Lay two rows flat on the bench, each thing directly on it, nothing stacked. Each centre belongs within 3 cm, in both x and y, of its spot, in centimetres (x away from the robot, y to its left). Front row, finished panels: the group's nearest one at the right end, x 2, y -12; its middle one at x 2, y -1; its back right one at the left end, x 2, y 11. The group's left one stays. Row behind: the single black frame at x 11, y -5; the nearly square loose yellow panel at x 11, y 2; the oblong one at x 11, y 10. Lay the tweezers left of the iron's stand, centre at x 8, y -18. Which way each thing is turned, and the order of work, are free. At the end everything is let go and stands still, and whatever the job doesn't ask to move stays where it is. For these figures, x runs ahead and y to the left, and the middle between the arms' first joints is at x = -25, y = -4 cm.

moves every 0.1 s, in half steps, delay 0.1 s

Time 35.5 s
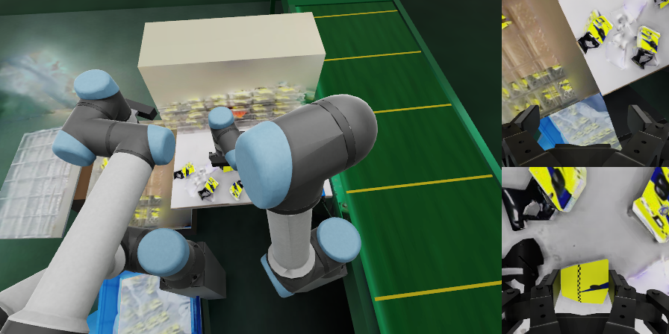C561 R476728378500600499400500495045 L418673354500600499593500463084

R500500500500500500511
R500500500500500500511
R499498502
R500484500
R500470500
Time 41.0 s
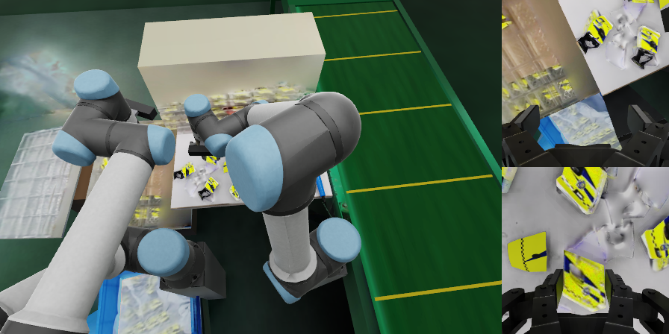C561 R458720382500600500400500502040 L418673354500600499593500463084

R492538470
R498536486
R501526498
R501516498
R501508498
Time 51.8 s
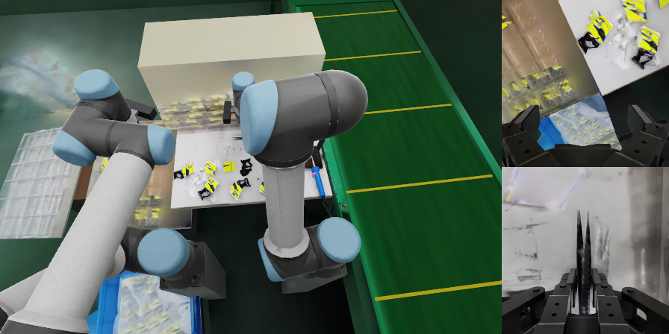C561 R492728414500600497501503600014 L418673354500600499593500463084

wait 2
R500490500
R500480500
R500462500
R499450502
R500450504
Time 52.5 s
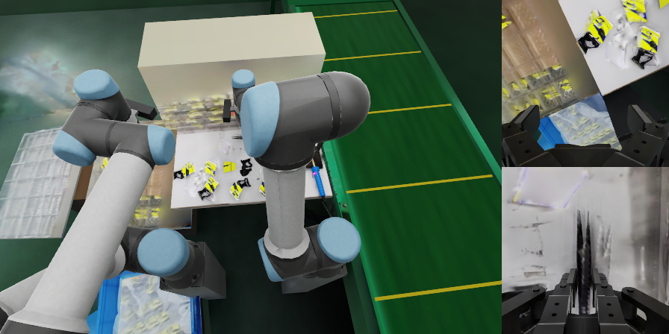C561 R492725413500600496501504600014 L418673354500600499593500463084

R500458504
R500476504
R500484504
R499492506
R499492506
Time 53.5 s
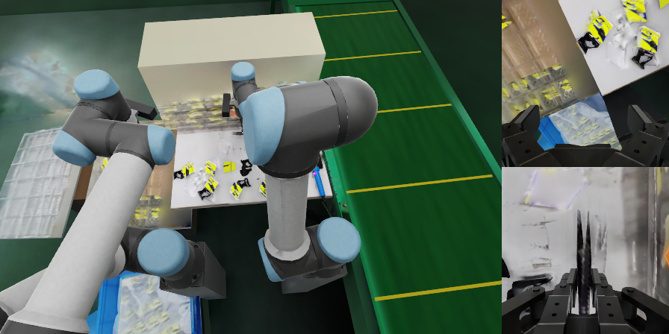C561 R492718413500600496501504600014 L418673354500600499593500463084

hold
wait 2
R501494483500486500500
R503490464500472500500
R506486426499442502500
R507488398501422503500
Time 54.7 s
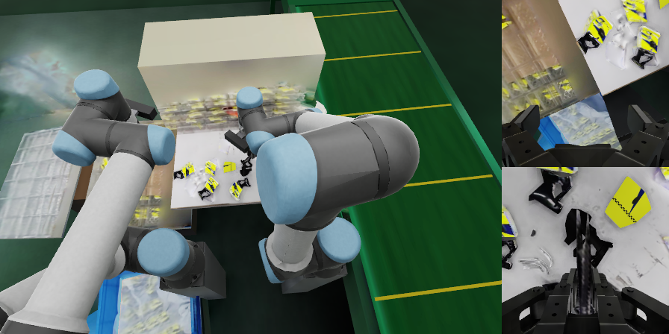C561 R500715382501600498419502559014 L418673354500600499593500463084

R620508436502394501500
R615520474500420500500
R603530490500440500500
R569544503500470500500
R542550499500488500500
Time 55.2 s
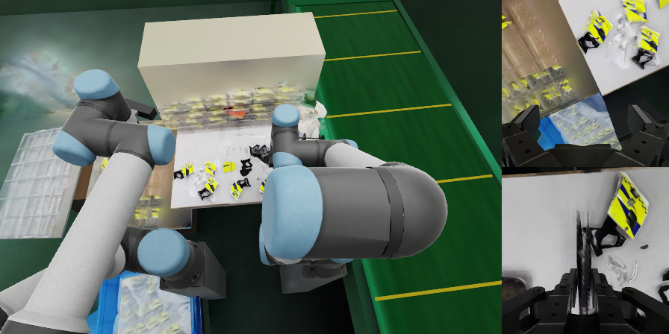C561 R524719372500600500400500495014 L418673354500600499593500463084

R513546500
R505536498
R501522498
R500514496
R500508496
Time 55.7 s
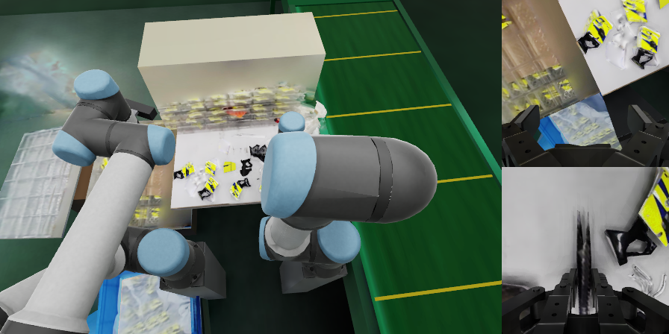C561 R528727373500600501400500493014 L418673354500600499593500463084

R500508496
R500506496
R500504496
R500504496
R500504496
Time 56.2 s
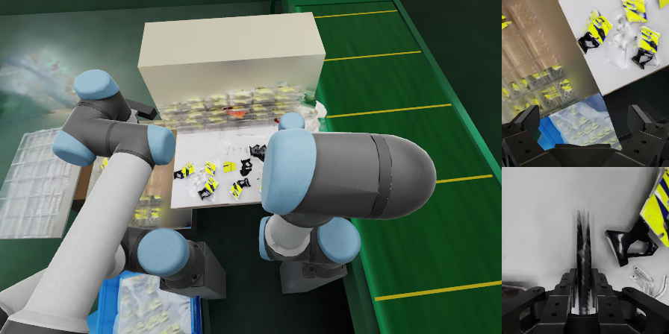C561 R528727373500600500400500493014 L418673354500600499593500463084

hold
hold
hold
R500500500500498500511
R500500500500498500511
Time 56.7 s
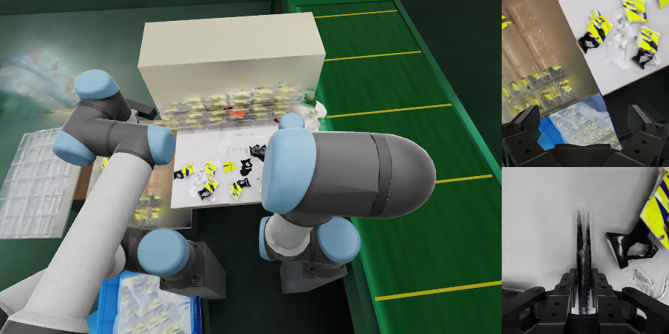C561 R528728372500600500400500493014 L418673354500600499593500463084

R500498500500500500510
hold
R500478500
R500458500
R501428503
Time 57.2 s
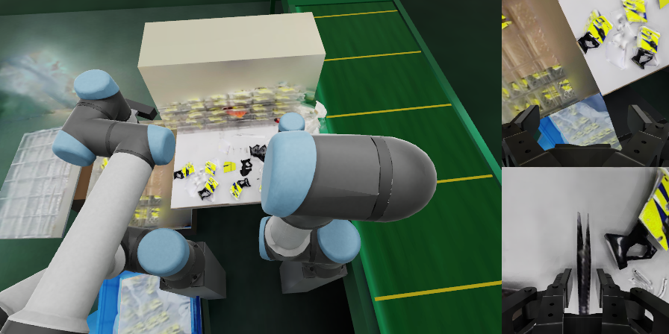C561 R528726372500600500400500493024 L418673354500600499593500463084

R501414503
R500406504
R501410503
R501430503
R501446503
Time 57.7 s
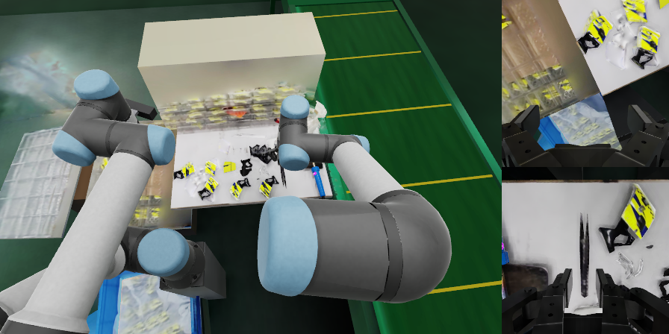C561 R528708372500600500400500493024 L418673354500600499593500463084

R500472504
R500486504
R501496503
hold
hold
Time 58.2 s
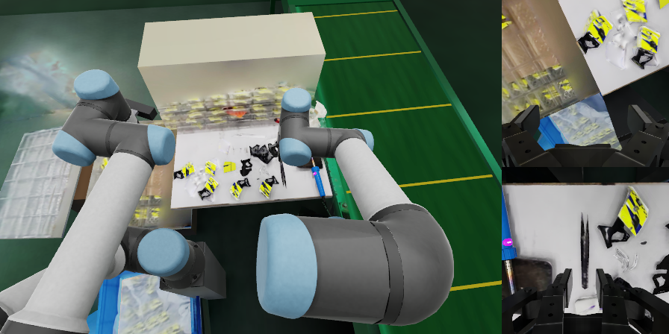C561 R528703372500600500400500493024 L418673354500600499593500463084

hold
hold
hold
hold
hold
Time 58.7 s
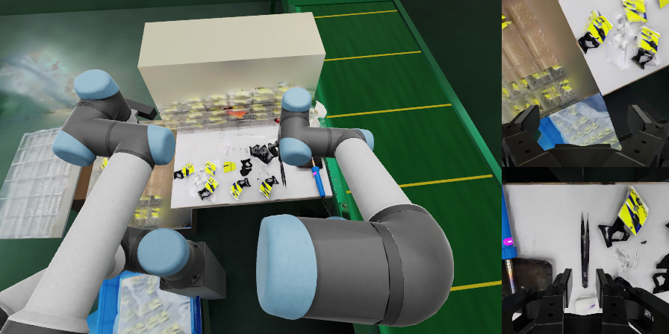C561 R528703372500600500400500493024 L418673354500600499593500463084

hold
hold
hold
hold
hold
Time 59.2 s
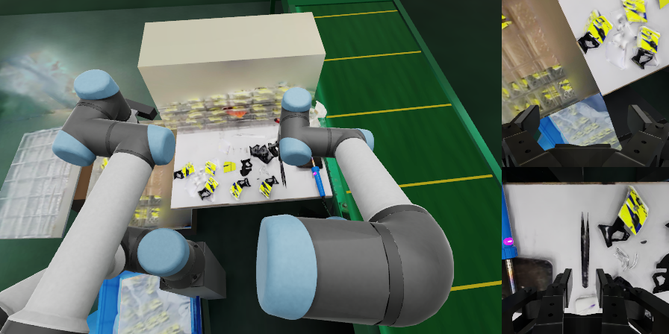C561 R528703372500600500400500493024 L418673354500600499593500463084

done
